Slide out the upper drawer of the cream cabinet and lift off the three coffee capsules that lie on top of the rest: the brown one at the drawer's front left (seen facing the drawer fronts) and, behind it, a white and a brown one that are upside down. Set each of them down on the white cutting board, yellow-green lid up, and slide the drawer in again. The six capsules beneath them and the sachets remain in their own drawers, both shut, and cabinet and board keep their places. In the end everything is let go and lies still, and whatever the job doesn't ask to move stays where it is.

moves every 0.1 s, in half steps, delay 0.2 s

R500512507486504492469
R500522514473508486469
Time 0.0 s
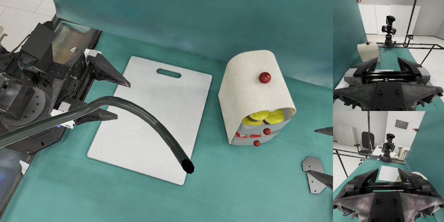C562 R560608290404505527526479594066 L478611315596511475475499403066

R500524519463512483482
R500518523462516484500
R500518526463520483500
R499518524465522482500
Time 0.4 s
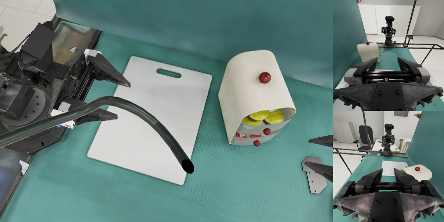C562 R560614292407521530529493596036 L478611315596511475475499403066

R499518524469524481500
R499516524474526481500
R497516521480524479500
R496514519480524479500
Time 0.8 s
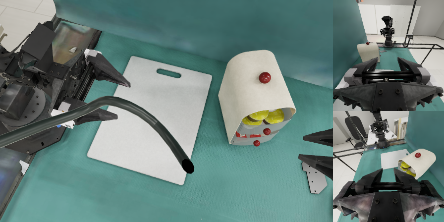C562 R561620296415540535543513589036 L478611315596511475475499403066

R496514519481526481500
R497516518479530482500
R497514518485532483500
R496512519488534484500
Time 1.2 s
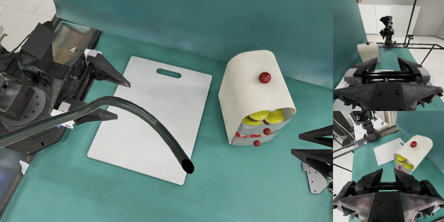C562 R561625300428556542560519578036 L478611315596511475475499403066

R497514521492536484500
R496516524496536482500
R496516524501538483500
R494516525504538483500
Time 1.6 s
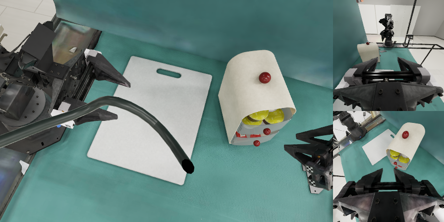C562 R561631304447568551578516560036 L478611315596511475475499403066

R492514521509538488500
R493510523514538489500
R494508520520536490500
R494508520524534492500
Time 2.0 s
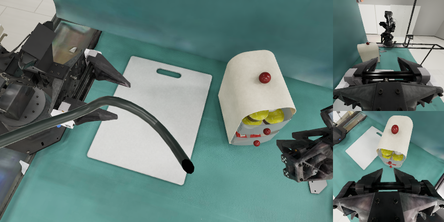C562 R561636308469571563592506539036 L478611315596511475475499403066

R493508516517518497500
R491506512510506501500
R493502511
R496504512
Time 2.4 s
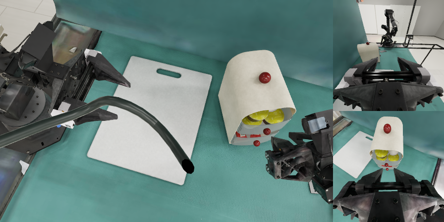C562 R560640310481566572597499526036 L478611315596511475475499403066

R500506512
R504508514
R504510514
R503504512
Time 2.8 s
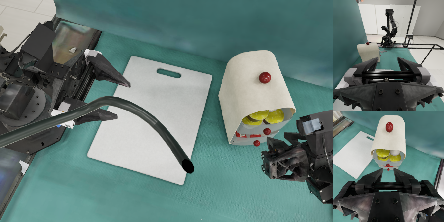C562 R559642311480566572596500527036 L478611315596511475475499403066

R505498511
R504494507
R504494507
R504494507
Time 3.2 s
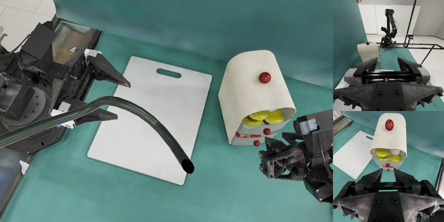C562 R559644311480566572596500526036 L478611315596511475475499403066

R505492508
R506494506
R505496504
R501494502
R500496500
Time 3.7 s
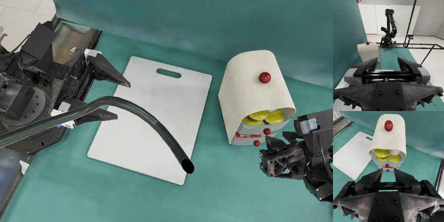C562 R559643312480565573597500526036 L478611315596511475475499403066

hold
hold
hold
hold
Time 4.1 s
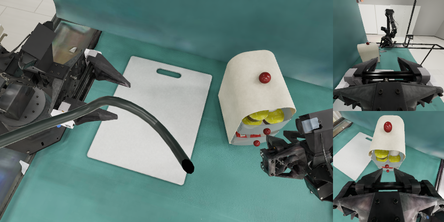C562 R560643312480565573597500526036 L478611315596511475475499403066

R497504502500502500500
R493508504500506500500
R489512505499506498500
R484512505500506500500
R486514511
R488514515
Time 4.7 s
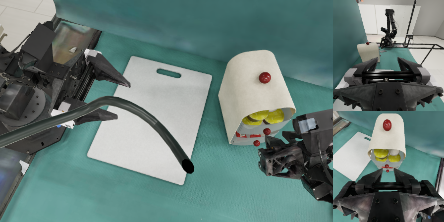C562 R559645313483565574597500523036 L478611315596511475475499403066

R489508512
R490508511
R492508510
R492508510
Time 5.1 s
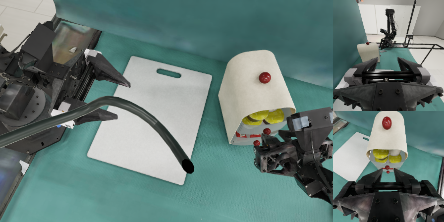C562 R558647315483565574598500522036 L478611315596511475475499403066

R495508510
R495510510
R495508508
R497506507
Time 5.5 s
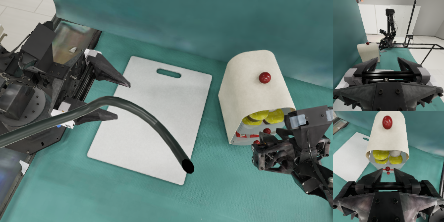C562 R558648316483565574598501522036 L478611315596511475475499403066

R497506502
R498506501
R497504499
hold
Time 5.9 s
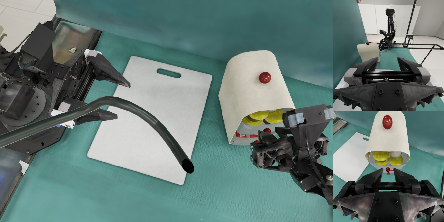C562 R557649317483565574598501522036 L478611315596511475475499403066

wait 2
R498502501499500498473
R498502501499500498473
R497500499500500500484
R497498499500500500494
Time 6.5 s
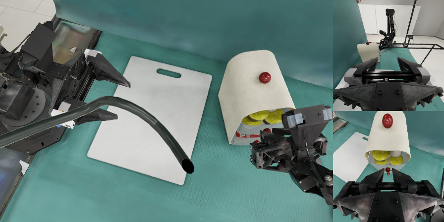C562 R557649317483565574598500521016 L478611315596511475475499403066

R498500501500500500494
R498498501500500500494
R501500490
R503500482
R506500461
R509498447
R512500432
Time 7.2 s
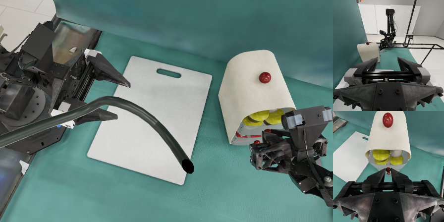C562 R558649315484565574598500521016 L478611315596511475475499403066

R511500427
R513498423
R515498425
R510498449
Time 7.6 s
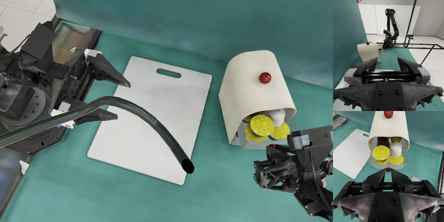C562 R559649304485565574598500520016 L478611315596511475475499403066

R510498456
R511498458
R509498454
R508498467
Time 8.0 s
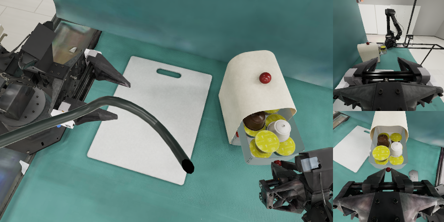C562 R560649296485565574598500521016 L478611315596511475475499403066

R506498475
R504498476
R504498476
R504498476
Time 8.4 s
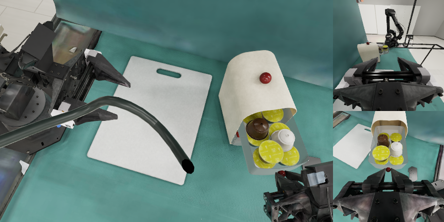C562 R561649291484565574598500521016 L478611315596511475475499403066

R505498478
R503498479
R503498479
R502498485
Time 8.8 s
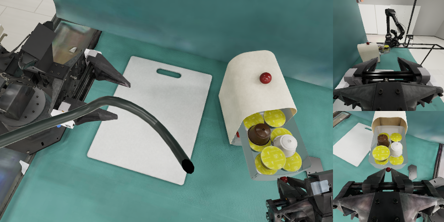C562 R562649288484565574598500521016 L478611315596511475475499403066

R502498492
R501498494
R501498494
R501498494
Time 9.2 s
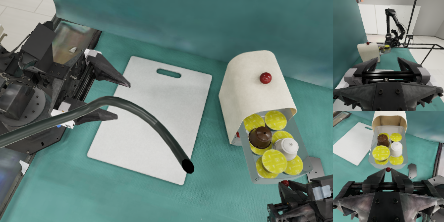C562 R562649286484565574598500521016 L478611315596511475475499403066

R500498496
R500498496
hold
hold
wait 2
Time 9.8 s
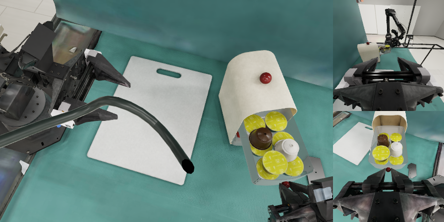C562 R562649286484565574598500521016 L478611315596511475475499403066

R500498500500500500518
R498498501500500500518
R498500501500500500512
hold
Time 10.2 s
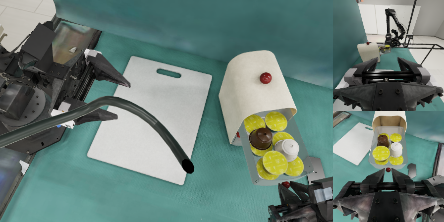C562 R562649286484565574598500521031 L478611315596511475475499403066

hold
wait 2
R502482492486498497500
R504462483471494492500
R500448488462494493533
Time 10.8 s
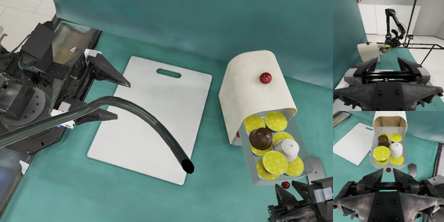C562 R562649285484567573597499522032 L478611315596511475475499403066

R493444497460496492533
R490446506460496492520
R486448511460496492500
R483448515460498492500
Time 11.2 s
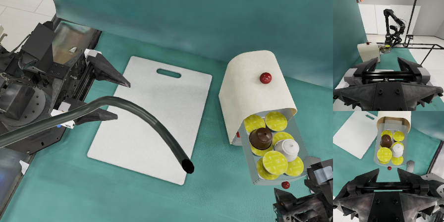C562 R561639284485582555596498528064 L478611315596511475475499403066

R482448516458498493500
R481452519459498495500
R480458522462496496500
R483480534476498496500
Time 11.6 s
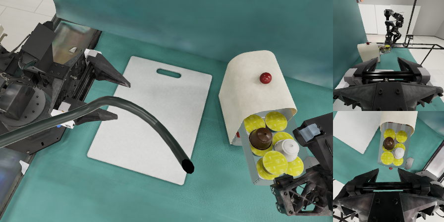C562 R558631287490594533595499532064 L478611315596511475475499403066

R487496539488500500500
R489504535
R490504525
R491508515
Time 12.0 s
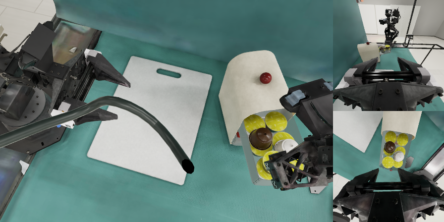C562 R556629293491597524595500532064 L478611315596511475475499403066

R494514509
R496518505
R499524503
R501524502
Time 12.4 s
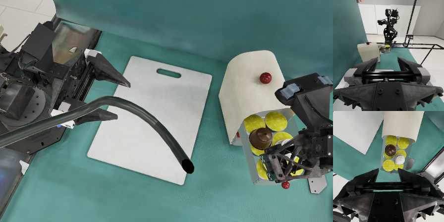C562 R555630295490597524595502533064 L478611315596511475475499403066

R504524502
R502520503
R503514505
R504510502
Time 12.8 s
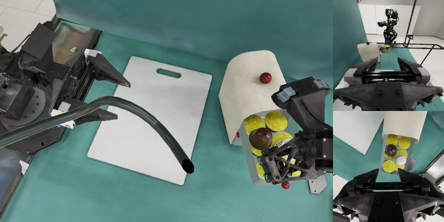C562 R554633295490597524594502533064 L478611315596511475475499403066

R504508502
R504508502
R504506502
R503506501
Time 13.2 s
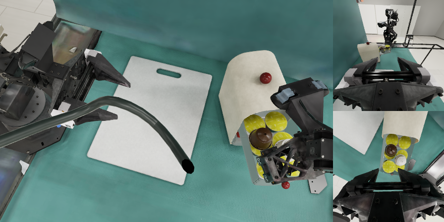C562 R555633295490597524594502533064 L478611315596511475475499403066

hold
hold
hold
hold
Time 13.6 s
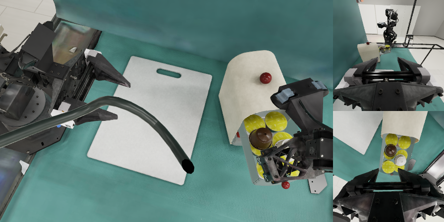C562 R555634295490597523595502532064 L478611315596511475475499403066

R498512501
R499520503
R501522502
R501520502
R501520502
R498518501
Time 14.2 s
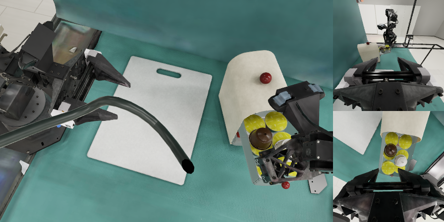C562 R555637295490597523594502533064 L478611315596511475475499403066

R500516500
R500516500
R501512502
R500510500
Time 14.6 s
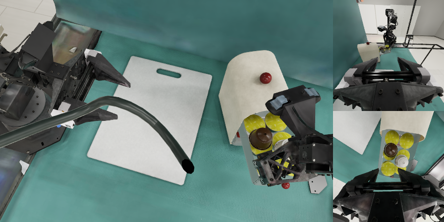C562 R555640295490597523594502533064 L478611315596511475475499403066

R498506501
R500502500
hold
hold
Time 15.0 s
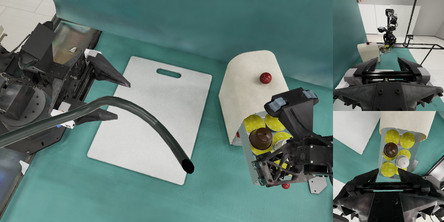C562 R555642295490597523594502533064 L478611315596511475475499403066

R500500500502502499477
R500500500502502499477
R501500502500500500486
R500502500500500500492
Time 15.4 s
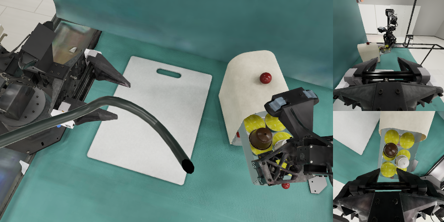C562 R555642296491597524595501532051 L478611315596511475475499403066

R499500498500500500492
R499500498500500500492
R496472500500498500490
R492448503
R457426510499484503490
R425418516500472504490
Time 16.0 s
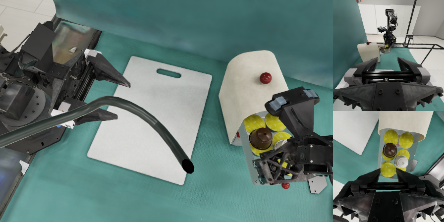C562 R555639296492597523595500533051 L478611315596511475475499403066

R415454522499472503490
R417494521499476503490
R417514521499476503490
R441508515500484504490
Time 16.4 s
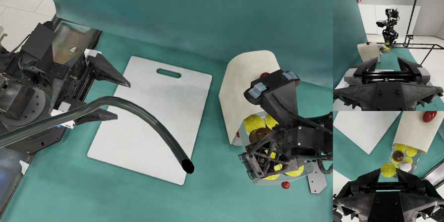C562 R543632298489597521588500548051 L478611315596511475475499403066

R449518513500486504490
R446532515501484506490
R438544518500480507490
R452528514499486506490
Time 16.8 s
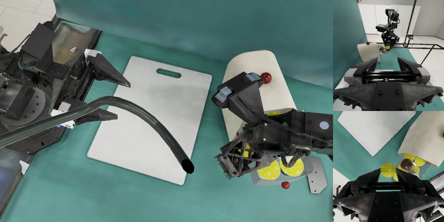C562 R533638300487597520582499557051 L478611315596511475475499403066

R452526514500486504490
R446532515500482504490
R437542516501478506490
R452526514500486507490
